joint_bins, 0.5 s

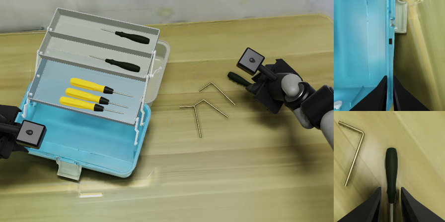R joints -37 25 -42 -51 9 11 -34, 594 -204 26, 45 37 -81, 80 -57 18, 24. L joints -36 52 -43 -73 -10 -19 -71, 451 291 71, -11 -32 -94, -96 29 1, 7. Camera 183 11 879, 38 -2 -92, -4 -100 0

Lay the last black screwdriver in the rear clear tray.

130 114 141 146 112 121 124 62 128 128 128 128 128 128 128 0
